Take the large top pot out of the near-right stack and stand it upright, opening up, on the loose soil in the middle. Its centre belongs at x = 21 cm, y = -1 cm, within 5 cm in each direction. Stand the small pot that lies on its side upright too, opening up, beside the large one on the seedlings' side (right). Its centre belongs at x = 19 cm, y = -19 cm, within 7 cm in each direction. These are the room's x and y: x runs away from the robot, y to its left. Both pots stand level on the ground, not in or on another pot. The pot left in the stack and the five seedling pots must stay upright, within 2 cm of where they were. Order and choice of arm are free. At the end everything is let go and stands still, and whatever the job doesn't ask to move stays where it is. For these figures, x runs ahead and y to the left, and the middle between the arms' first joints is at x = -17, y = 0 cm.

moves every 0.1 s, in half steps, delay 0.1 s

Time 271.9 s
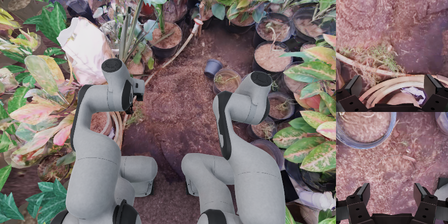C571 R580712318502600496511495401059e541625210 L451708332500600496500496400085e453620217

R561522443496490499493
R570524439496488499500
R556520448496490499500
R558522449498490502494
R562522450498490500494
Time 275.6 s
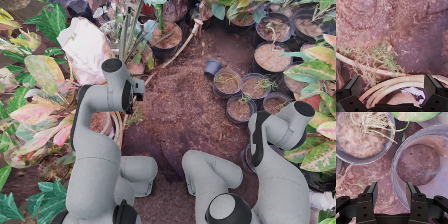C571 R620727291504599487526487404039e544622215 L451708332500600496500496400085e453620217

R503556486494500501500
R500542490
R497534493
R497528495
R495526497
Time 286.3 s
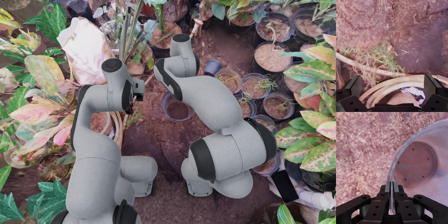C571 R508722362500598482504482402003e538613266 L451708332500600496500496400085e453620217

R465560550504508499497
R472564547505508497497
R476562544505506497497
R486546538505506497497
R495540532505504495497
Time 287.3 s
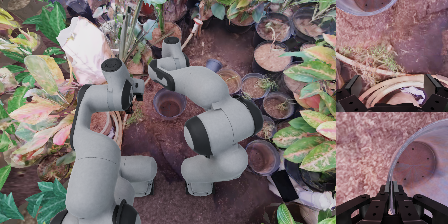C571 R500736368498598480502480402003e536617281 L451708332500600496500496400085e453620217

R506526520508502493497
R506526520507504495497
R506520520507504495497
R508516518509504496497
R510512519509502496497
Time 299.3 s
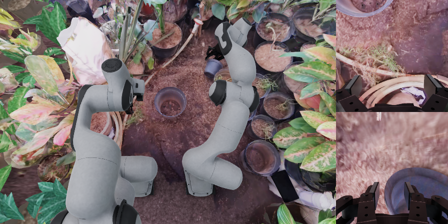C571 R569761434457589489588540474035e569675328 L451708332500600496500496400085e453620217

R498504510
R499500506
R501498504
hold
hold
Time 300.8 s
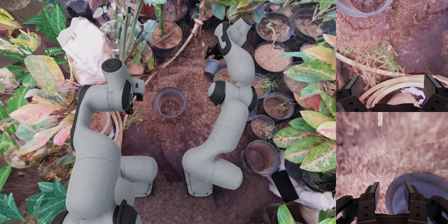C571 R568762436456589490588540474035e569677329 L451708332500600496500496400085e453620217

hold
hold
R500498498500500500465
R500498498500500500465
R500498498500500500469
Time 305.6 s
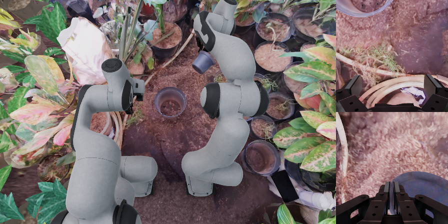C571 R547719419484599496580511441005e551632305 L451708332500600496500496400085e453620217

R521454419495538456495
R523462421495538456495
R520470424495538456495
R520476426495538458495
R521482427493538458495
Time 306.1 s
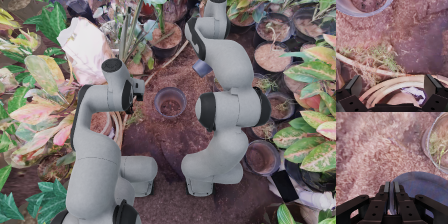C571 R549712408506600494563491423005e546623295 L451708332500600496500496400085e453620217

R522486425493540458495
R524490425491540457495
R523494427491540457495
R523498429491538455495
R525500432493538456495
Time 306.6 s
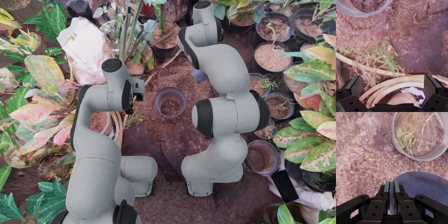C571 R551712397526596485538476411005e542621290 L451708332500600496500496400085e453620217

R524500434493538456495
R524498434493540456495
R524496436493540456495
R525496438493540454495
R525498440493538454495
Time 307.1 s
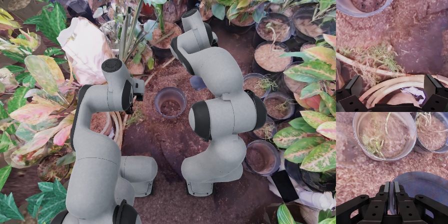C571 R553715385541587472508466406005e540621290 L451708332500600496500496400085e453620217

R524500444493538454495
R523502448493538454495
R523502450493538454495
R522502452493538454495
R522502452491538453495
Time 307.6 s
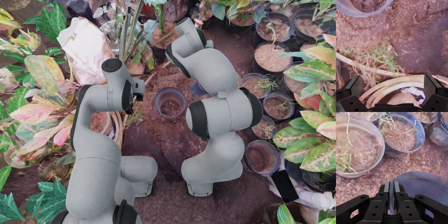C571 R555717373551575457476464410005e538622292 L451708332500600496500496400085e453620217

R522500454491538453495
R522500455491538453495
R521502459492538451495
R518504461492538451495
R516522461491538453495
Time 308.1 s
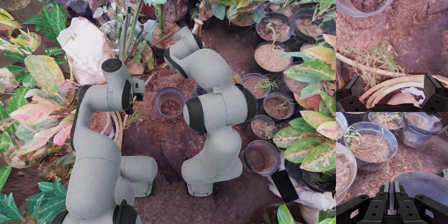C571 R557720362554560441447470421005e537626297 L451708332500600496500496400085e453620217

R515542460491538453495
R509562467492532460495
R504576472493528466495
R501582476494524472495
R499556485494518478495
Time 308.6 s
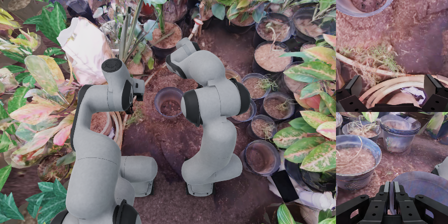C571 R560732353552546428427480435005e535632305 L451708332500600496500496400085e453620217

R499560494497514483495
R498560500499510485495
R497562505501508488495
R497560505500506490495
R498546510500504490495
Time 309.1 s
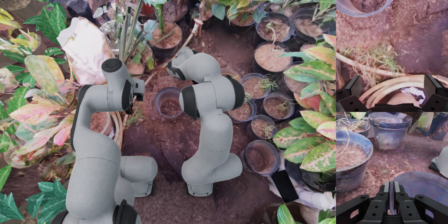C571 R560744350550541424421484440005e535637312 L451708332500600496500496400085e453620217

R498538512500504492495
R497532514502504492495
R497528516501504494495
R499526516501502494495
R499524516501502494495
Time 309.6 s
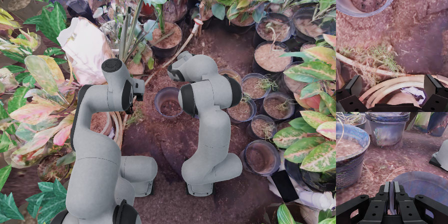C571 R560750348549540422420486442005e534641315 L451708332500600496500496400085e453620217

R499524514501502494495
R497524514501502494495
R497522514
R499518516
R499512516
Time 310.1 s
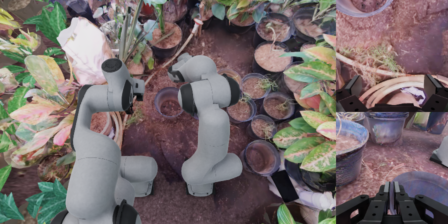C571 R560754348549539422419487443005e534643316 L451708332500600496500496400085e453620217

R498506518
R498504518
R498502518
R499502516
R497502514
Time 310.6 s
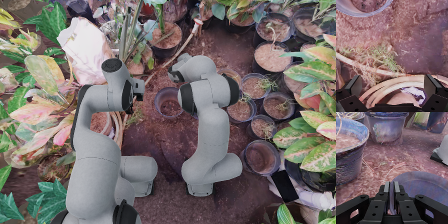C571 R560754349549540422419487443005e534644317 L451708332500600496500496400085e453620217

R498502508
hold
hold
R500498500498500498530
R500498500498500500530
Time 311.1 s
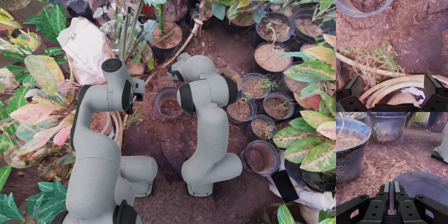C571 R559755350549539422419488443007e533645318 L451708332500600496500496400085e453620217

R500498498498500500528
R501494496498500500519
R490474516498500500512
R478454534
R469420551500500500518
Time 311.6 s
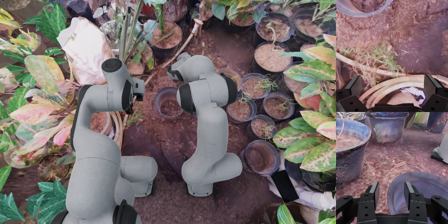C571 R559753352549538422418489443036e533645318 L451708332500600496500496400085e453620217

R461394557500500502516
R462374553499500504533
R467362548501500506525
R473374539501500506529
R479388530501498506521
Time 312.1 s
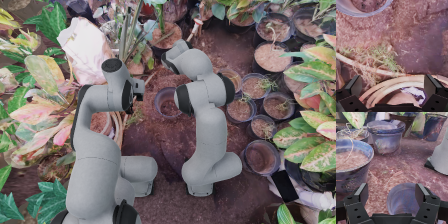C571 R552732362550537422418491443073e530644317 L451708332500600496500496400085e453620217

R490428516501498506512
R498460508499498506500
R504484499
R507494495
R507496495
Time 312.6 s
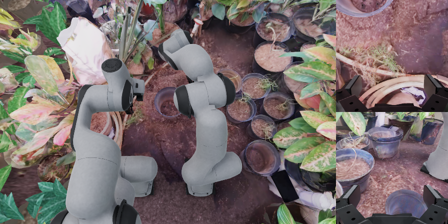C571 R550724364549539422418490443085e530642315 L451708332500600496500496400085e453620217

R507496495
R507496495
R505496495
R503496496
R503496496
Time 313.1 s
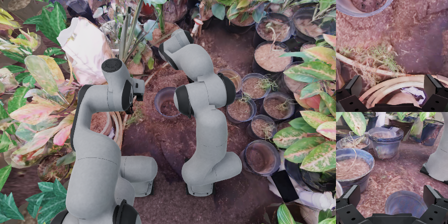C571 R551723364549538422419488443085e530642315 L451708332500600496500496400085e453620217

R503498496
R503498496
R503498496
R501498496
R500498498
hold
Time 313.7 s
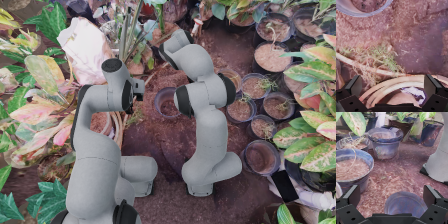C571 R551723364549538422419488443085e530642315 L451708332500600496500496400085e453620217

hold
hold
hold
R500504502
R500504502
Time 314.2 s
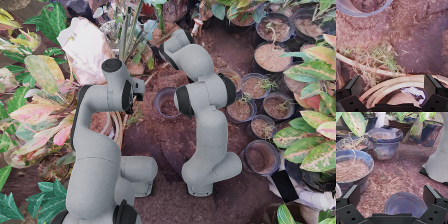C571 R551723363549538422419488443085e530642315 L451708332500600496500496400085e453620217

R499502504
R499502504
R501502504
R501502504
R501502504
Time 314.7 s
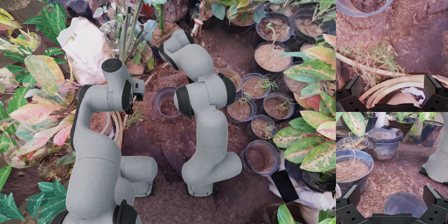C571 R551723363549538422419488443085e530642315 L451708332500600496500496400085e453620217

R502502502
hold
hold
hold
hold
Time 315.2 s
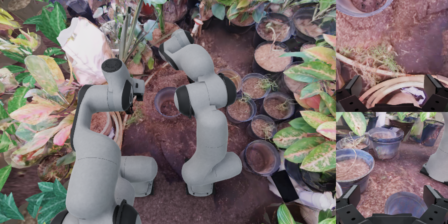C571 R551723364549538422419488443085e530642315 L451708332500600496500496400085e453620217

done
